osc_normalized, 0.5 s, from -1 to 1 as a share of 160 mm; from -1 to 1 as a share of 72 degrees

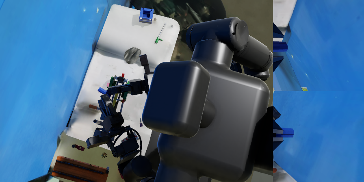R 279 -53 178, 89 44 -4, 12 -33 -93, 7. L 297 1 194, 69 -71 -14, -25 -42 87, 34. Camera 124 99 1150, 6 -18 -98, -95 -32 0

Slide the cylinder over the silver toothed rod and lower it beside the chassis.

[0.002, 0.000, 0.002, 0.000, 0.000, 0.000, 1.00, 0.115, -0.114, -0.031, -0.006, 0.007, -0.006, 0.34]
